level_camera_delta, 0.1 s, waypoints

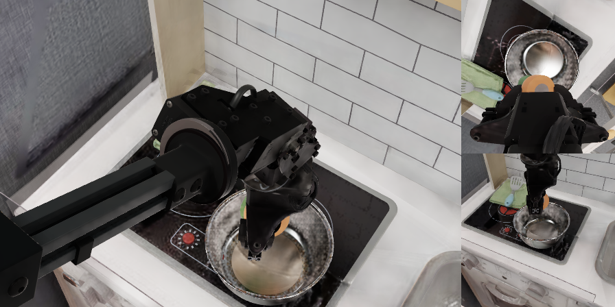R 22 477 286, -2 98 18, -10 17 -98, 35. Camera 582, 0 81 59, 100 0 0

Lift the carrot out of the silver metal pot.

R470500520497495518465
